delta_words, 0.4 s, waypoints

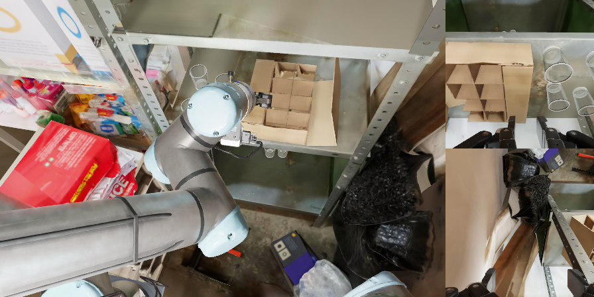R 422 326 224, 10 87 49, -98 0 20, 87. L -4 567 461, 15 72 67, -98 0 22, 30. Camera 751, -9 87 49, 99 11 0

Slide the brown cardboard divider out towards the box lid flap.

L right 116 down 96 away 38 tipaway 5 cw 1 tipright 1 open 1
